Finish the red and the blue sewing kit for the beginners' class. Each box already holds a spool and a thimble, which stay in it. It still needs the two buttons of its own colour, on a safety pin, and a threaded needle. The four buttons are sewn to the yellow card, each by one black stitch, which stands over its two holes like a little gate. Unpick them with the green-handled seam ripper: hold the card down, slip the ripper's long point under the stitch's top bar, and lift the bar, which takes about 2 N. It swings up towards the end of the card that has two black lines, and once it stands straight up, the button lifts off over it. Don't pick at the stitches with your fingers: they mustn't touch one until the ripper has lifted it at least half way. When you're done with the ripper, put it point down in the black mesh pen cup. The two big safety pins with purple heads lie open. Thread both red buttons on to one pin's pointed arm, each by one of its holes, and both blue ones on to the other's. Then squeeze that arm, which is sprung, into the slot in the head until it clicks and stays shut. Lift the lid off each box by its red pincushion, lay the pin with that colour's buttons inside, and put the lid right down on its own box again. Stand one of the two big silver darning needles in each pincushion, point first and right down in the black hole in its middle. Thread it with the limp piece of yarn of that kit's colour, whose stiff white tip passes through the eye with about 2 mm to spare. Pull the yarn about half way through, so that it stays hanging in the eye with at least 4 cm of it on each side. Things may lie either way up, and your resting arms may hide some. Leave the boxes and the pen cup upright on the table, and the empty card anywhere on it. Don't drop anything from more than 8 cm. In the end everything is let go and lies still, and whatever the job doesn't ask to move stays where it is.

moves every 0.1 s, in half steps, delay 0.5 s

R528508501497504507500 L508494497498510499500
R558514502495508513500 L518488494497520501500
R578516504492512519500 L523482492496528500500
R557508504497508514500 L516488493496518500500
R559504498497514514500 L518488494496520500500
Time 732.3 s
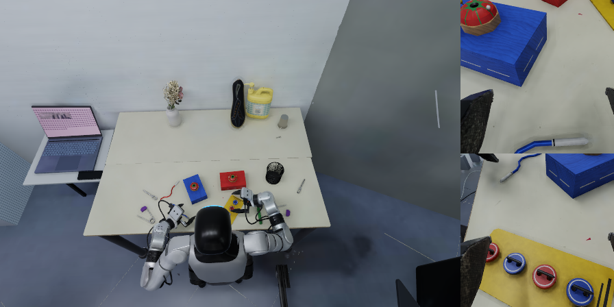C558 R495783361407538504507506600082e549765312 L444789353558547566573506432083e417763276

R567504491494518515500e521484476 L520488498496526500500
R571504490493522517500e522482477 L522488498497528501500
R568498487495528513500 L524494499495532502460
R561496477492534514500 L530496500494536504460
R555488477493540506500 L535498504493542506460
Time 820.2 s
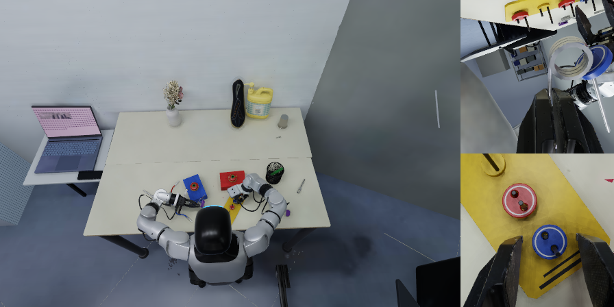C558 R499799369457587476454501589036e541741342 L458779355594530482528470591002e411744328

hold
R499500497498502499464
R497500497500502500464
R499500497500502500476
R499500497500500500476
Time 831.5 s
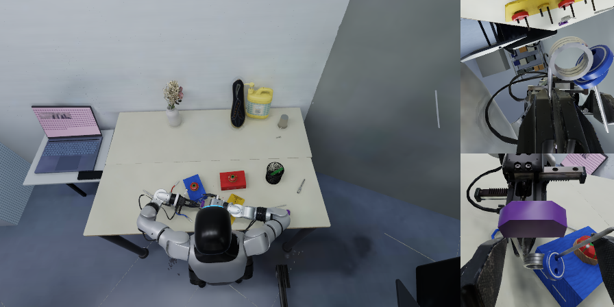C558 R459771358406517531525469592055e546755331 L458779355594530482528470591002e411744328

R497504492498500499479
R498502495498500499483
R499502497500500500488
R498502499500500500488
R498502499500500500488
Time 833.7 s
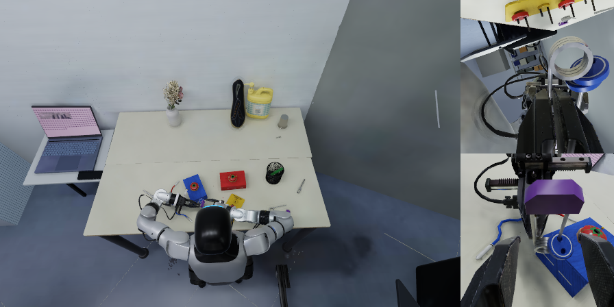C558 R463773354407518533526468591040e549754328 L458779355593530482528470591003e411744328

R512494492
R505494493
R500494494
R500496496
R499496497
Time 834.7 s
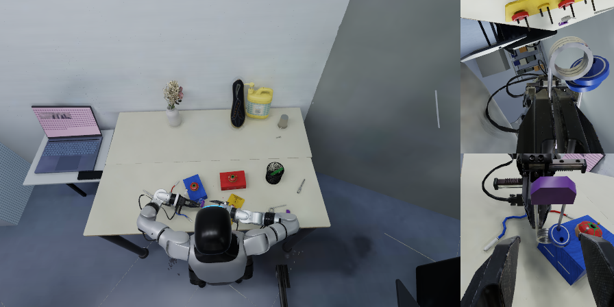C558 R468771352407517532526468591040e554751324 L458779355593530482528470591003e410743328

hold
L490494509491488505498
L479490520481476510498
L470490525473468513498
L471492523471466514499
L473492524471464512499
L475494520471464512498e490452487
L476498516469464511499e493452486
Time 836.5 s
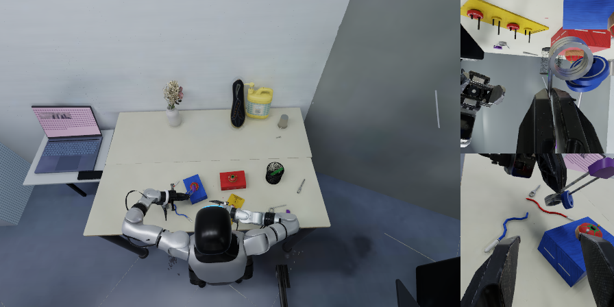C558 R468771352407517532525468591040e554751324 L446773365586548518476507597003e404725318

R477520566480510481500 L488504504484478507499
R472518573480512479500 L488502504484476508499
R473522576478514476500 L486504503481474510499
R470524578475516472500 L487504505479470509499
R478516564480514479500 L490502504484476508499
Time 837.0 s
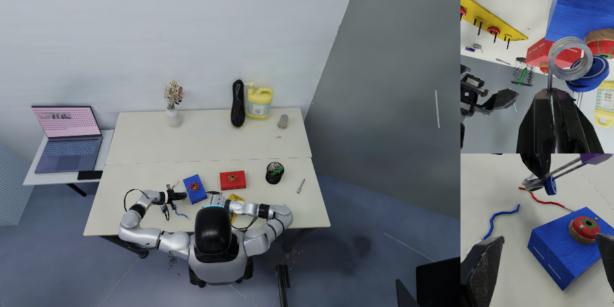C558 R463773361410529531524475594063e547750333 L442773366577557529454518587003e403721314

R479520563478514476500 L489504506482474508499
R472518562476514475500 L485502509481472510499
R473508550482512482500 L489502506484478507499
R487514549482516480500 L491504505484478508499
R483512543484514481500 L492504510485478509499
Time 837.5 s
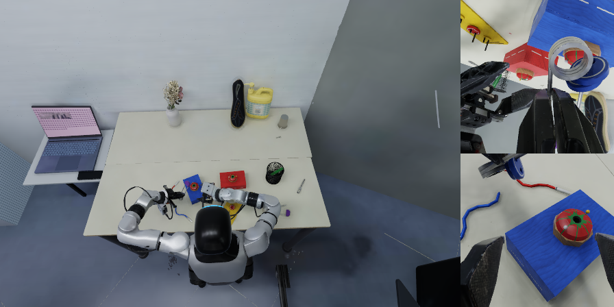C558 R455777374418548530526486596063e535748343 L439773368567565536437524574003e403719311

R475506540484512481500 L492502510485478509499
R493504534490512487500 L495502507491486505499
R506502526496510494500 L491502511488482508499
R507498514 L489500517487478510499
R501492509 L489500517485478509499
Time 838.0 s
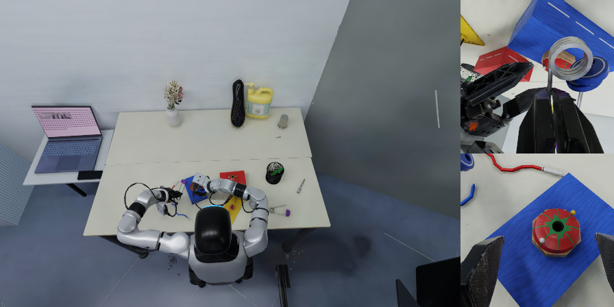C558 R449782382429565526531497595063e521743348 L436774370555573540423527558003e404718311

R501492509 L489500515488480508499
R499492508 L491500516491482507499
R499492508 L491500516491484507499
R500494506 L491500516491484507499
R498496504 L494498515493486506499
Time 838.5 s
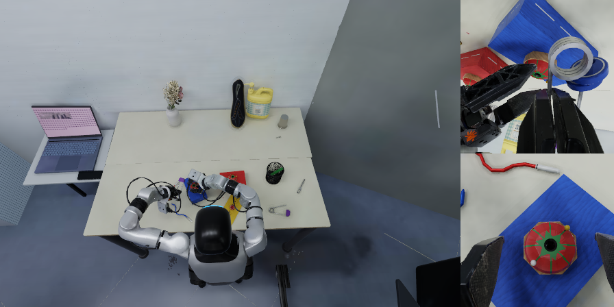C558 R446783386434572524535501594063e512740349 L434774372544580540413526543003e405716315

L497498507497492503499
L498498504
hold
hold
hold
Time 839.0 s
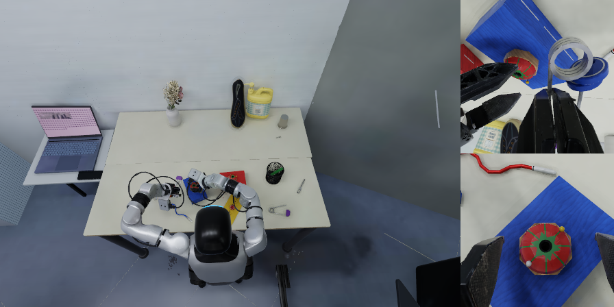C558 R446783387435571525536500593063e512740349 L432775375534585539407523529003e406715319

hold
hold
hold
hold
R499512497500498500500
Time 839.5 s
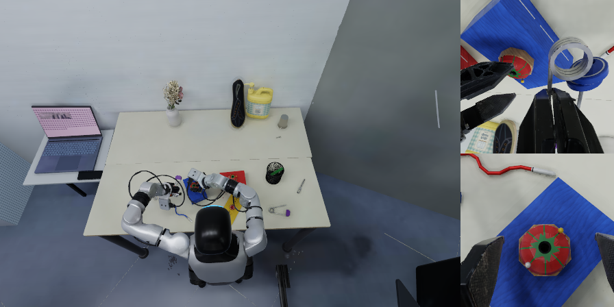C558 R446783387435571525536500593063e512740349 L431775375532586539406523526003e407715319

R497520497
R497528497
R501526498
R503524499
R503522499
R503524499
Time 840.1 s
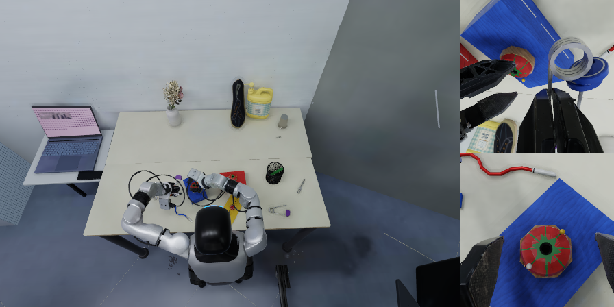C558 R446783387434571525535500594063e512740349 L431775376533586539406523527003e407715319

R503522499
R504518500
R505514498
R503510497
R503508497
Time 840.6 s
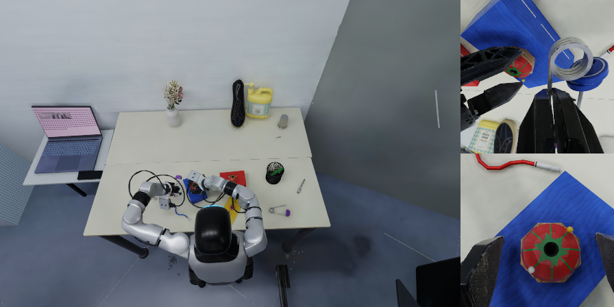C558 R445787386434571525535500594063e511742348 L431775376533586539406523527003e407715319

R503506497
R502508496
R501506498
hold
hold
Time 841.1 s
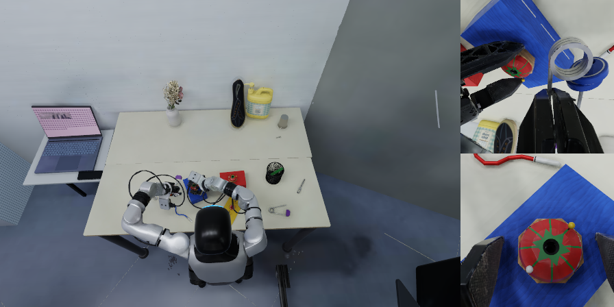C558 R445789386434571525535500594063e510743348 L431775376533586539406523527003e407715319

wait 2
R502500501498498499460
R502500501498498499460
R502500501501498498460
R500498500501500498460
R500498500500500500460
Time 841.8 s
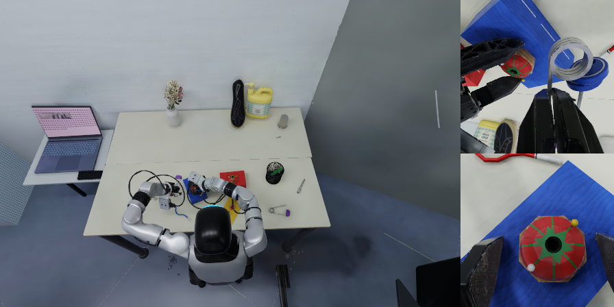C558 R445790386434571524535500594063e510744348 L431775376533586539406523527003e407715319

R499498497500500500460
hold
hold
hold
hold
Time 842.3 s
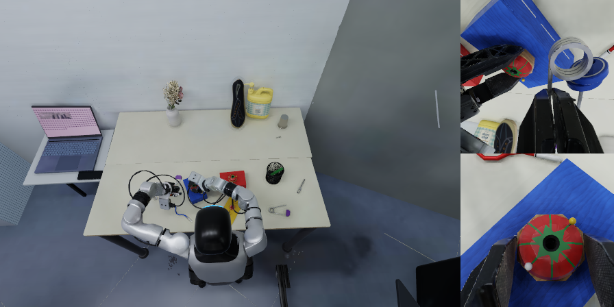C558 R446790386434571524534501594044e510744348 L431775376533586539406523527003e407715319

R499490502
R501480503
R520460504499498502490
R538444503500494504490
R547442502500494504490
R546464497498492506490 L507500503495492502499
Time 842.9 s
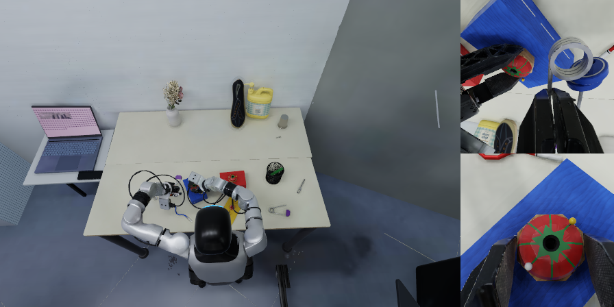C558 R446790386435572524534500594044e511743348 L431775376533586539406523527003e407715319

R553484502498496504490 L515502506489484506499
R569498515 L520500508485478505499
R547500511 L514500503490482503499
R549506512 L511502505490482503499
R556512510502500501490 L513502505487480505499
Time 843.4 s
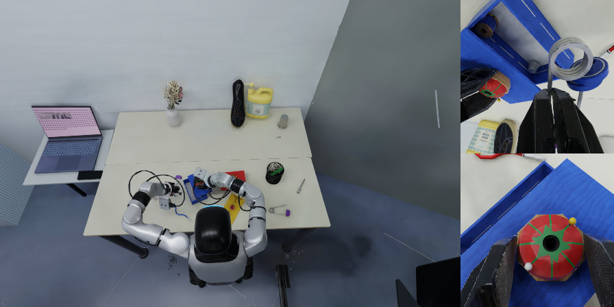C558 R454782388434572523533500594044e519739349 L431775376532586539406523526002e407715320

R575516518501504498490 L518502509486478507499
R548508509 L513500505490482503499
R519502506 L514504508488476504499
R503500503 L520504515484468508499
R501500503 L529508518479462509499
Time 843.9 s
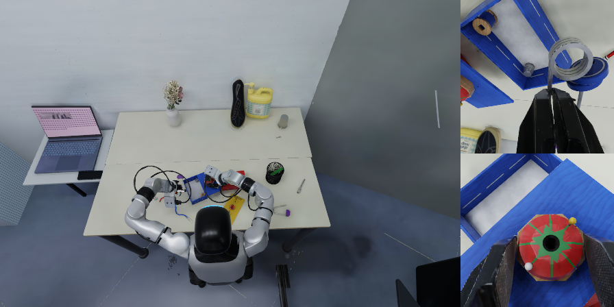C558 R467782390434572522533502594044e529738348 L434775377523591535403519514002e410714325

R503498503 L527510518479460509499
R503498503 L525516517480460507499
R501498503 L518520514482462508499
L511518511487468505499
L507514509490474503499
